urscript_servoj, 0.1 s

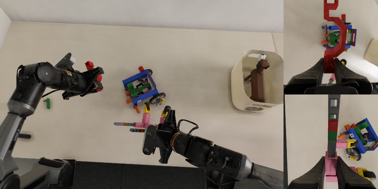R joints 70 66 -47 -16 44 -11, 138 -43 202, 37 40 -84, 93 -10 36, 17. L joints -12 75 -64 -27 67 -28, 267 165 248, 26 -44 -86, 38 -77 51, 17. Camera -3 0 878, 37 2 -93, 6 -100 0
servoj([1.2147, 1.1435, -0.8187, -0.2865, 0.7700, -0.1843]) # right
rq_move(209) # right
servoj([-0.2031, 1.3031, -1.1192, -0.4660, 1.1655, -0.4834]) # left
rq_move(211) # left

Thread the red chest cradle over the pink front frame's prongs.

rq_move(255) # right
servoj([-0.3088, 1.1280, -1.0019, -0.6118, 1.1650, -0.9085]) # left
rq_move(255) # left
